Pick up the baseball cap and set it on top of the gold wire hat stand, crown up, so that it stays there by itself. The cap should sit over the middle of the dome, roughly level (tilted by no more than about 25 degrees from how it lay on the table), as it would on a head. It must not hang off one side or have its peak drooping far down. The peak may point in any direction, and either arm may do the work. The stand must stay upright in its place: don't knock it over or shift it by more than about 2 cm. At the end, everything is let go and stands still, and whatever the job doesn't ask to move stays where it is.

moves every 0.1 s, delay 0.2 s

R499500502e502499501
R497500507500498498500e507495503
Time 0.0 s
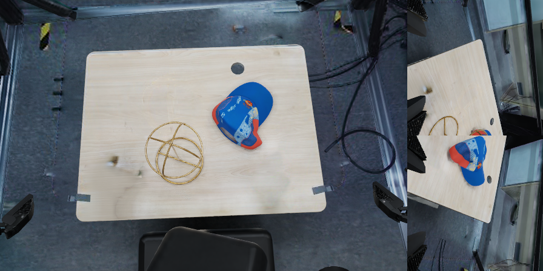C574 R613689282468560573592502539083e610676166 L393685274529557577594500465082e407696176

R494500514500496495500e513489506
R489501521500495494500e519483509
R484502526500494493500e524478513
R478504530500492493500e527474517
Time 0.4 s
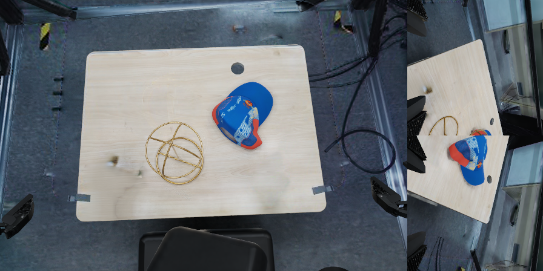C574 R611689288468561573590496543083e615672169 L393685274529557577594500465082e407696176

R471507533500491493500e529471523
R464511533500491494500e529469528
R457515531499491495500e528468533
R452520528499492496500e526469540
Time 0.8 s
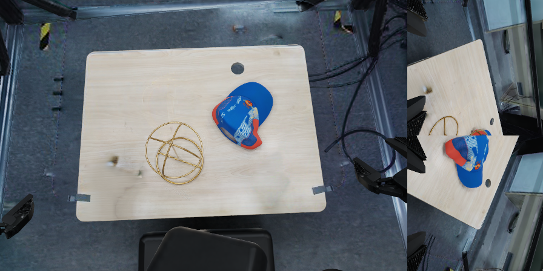C574 R599690301467563570584486552083e626661178 L393685274529557577594500465082e407696176

R448524523498492498500e522471544
R445529517496493499500e518474548
R445533511496495499500e514477552
R446536504495496500500e509482551
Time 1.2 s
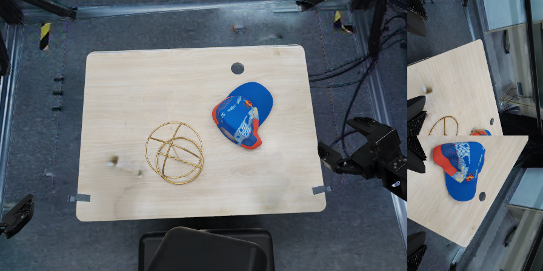C574 R578698312462565566578483561083e634650196 L393685274529557577594500465082e407696176

R449539497493497501500e504486551
R455539493492499500500e500490550
R461538488492500499500e497495546
R467535485493500499500e495498540
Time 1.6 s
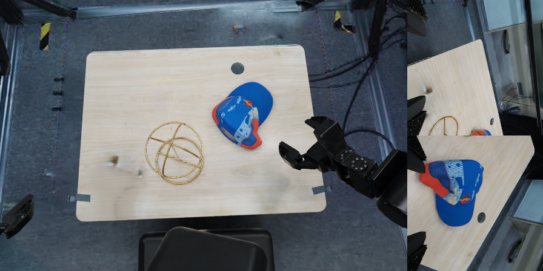C574 R557712313460569560576488564083e637643216 L393685274529557577594500465082e407696176

R473532484493501499500e494501534
R480527485494501499500e494501528
R486519489496501499500e495502520
R493511493e497501512
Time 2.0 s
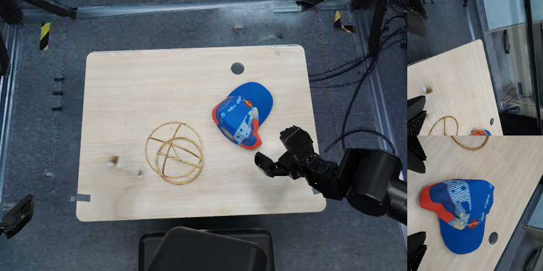C574 R546724307462575554576492564083e635642230 L393685274529557577594500465082e407696176

R497505497e499501505
R499502499
hold
hold
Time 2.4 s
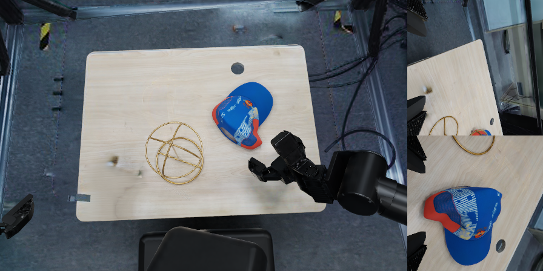C574 R544727305463576553577493564083e634643234 L393685274529557577594500465082e407696176

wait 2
R498504504
R497509507499499499500
R498513508
R498514508
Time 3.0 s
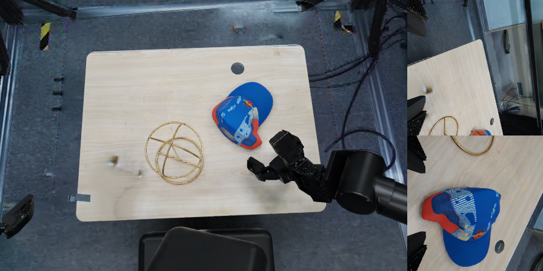C574 R543728307463576553576493564083e633643237 L393685274529557577594500465082e407696176

R497514507
R498512506
R498512506
R497512506
